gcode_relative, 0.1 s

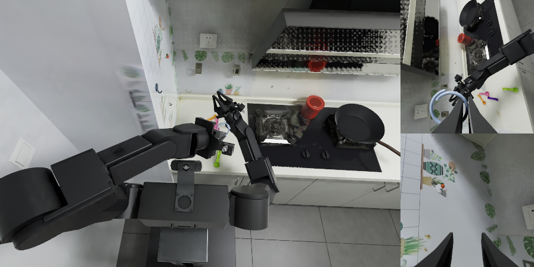R 508 -96 438, 49 60 64, 82 -57 -10, 31. L 174 -101 662, 49 -67 -56, -69 9 -72, 6. Camera -185 -45 1271, 51 1 -86, 5 -100 1

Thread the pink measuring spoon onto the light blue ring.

T1 G91 G1 X7.2 Y2.0 Z-11.6 A-2.2 B2.6 C-0.9 S32.1
T2 G91 G1 X0.0 Y0.0 Z0.0 A0.0 B0.0 C0.0 S0.0
